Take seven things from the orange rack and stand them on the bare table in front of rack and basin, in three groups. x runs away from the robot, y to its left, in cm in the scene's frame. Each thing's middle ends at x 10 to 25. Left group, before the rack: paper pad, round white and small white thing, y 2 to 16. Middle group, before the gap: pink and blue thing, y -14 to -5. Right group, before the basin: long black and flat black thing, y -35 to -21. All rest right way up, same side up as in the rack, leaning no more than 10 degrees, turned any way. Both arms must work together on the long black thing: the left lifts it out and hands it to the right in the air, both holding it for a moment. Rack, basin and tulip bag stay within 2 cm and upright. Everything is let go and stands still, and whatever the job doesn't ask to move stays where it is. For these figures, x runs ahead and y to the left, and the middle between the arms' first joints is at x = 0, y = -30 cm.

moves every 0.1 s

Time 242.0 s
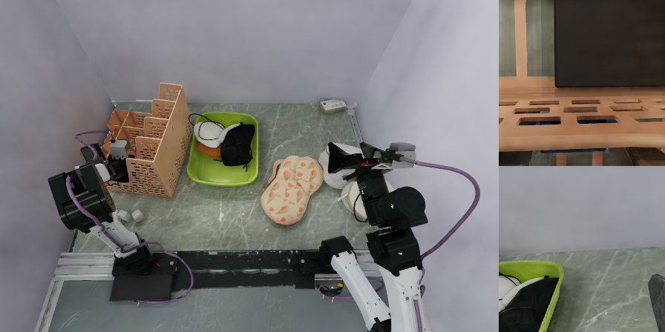C559 R567630345485480597596520519090 L395734378517573566599489488043

L478497499503499522500
L481497499502499518500
L485497498502499513500
L488496499502499509500
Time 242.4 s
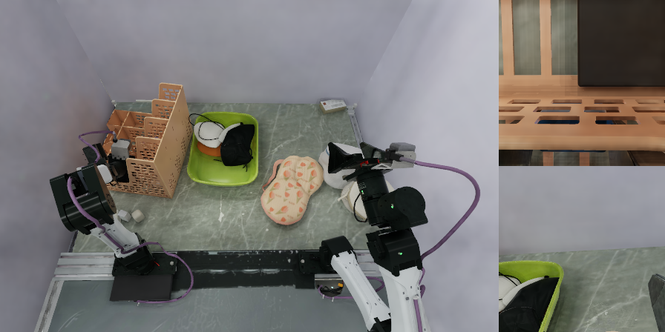C559 R567630345485480597596520519090 L391734378507574567599502488043

L491496498502499507500
L492497497501499506460
L493497497501499506460
L494497498501499505465
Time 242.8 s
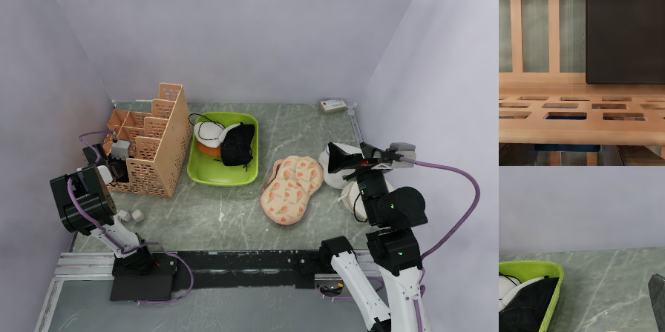C559 R567630345485480597596520519090 L390733378505574567599505488036

L495498499501499504465
L497499500501500502465
L498492499
L499484499
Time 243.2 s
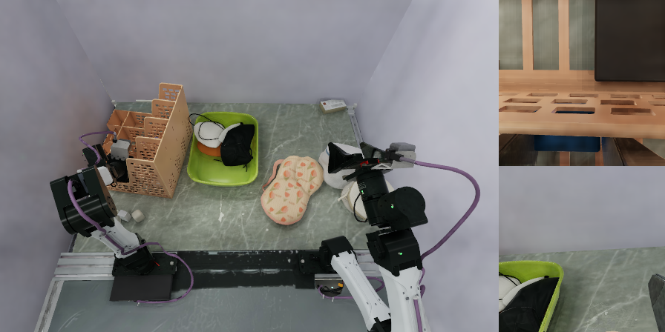C559 R567630345485480597596520519090 L389732378502573568599509488036

L499465498
L498450496
L497441496
L497440494498499497490
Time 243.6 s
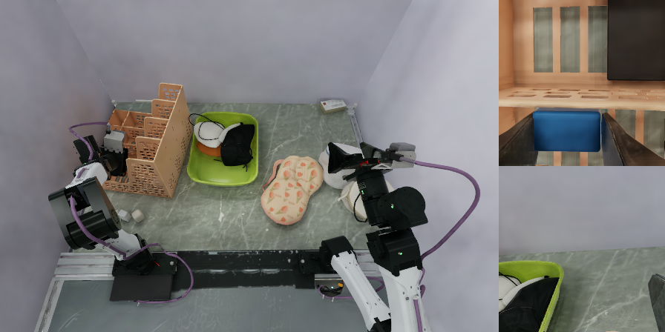C559 R567630345485480597596520519090 L387717379499570571598513488036

L502464491495500496490
L505487489493500494490
L506503490493500494490
L505505492494500495490
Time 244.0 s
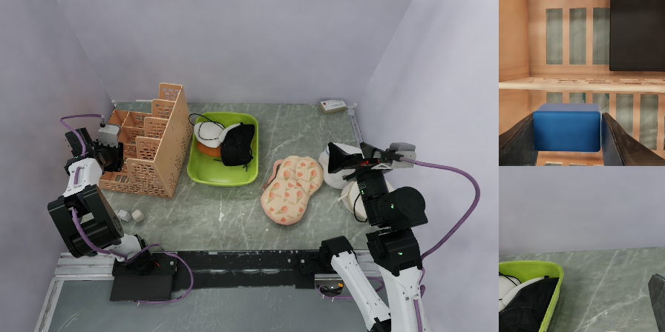C559 R567630345485480597596520519090 L388710377500572570599512488036

L503502496497500496490
L502500498498500497490
L501499500499500497490
L500498502
